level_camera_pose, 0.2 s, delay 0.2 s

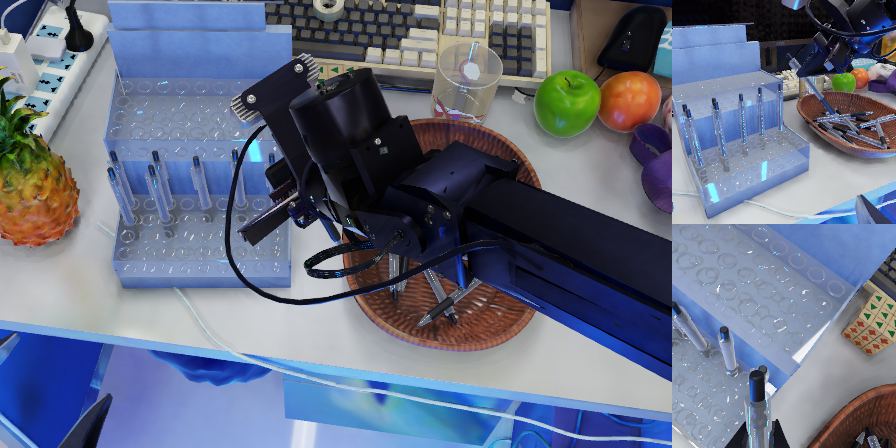R -15 544 420, -36 65 67, 78 -17 60, 9. L -195 539 211, 52 2 85, 85 1 -52, 88. Camera 724, 3 83 55, 100 -4 0
R496636355464565567578483560009 L451635303552502585585501448088

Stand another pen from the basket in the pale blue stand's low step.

R484634355459543581586488550000
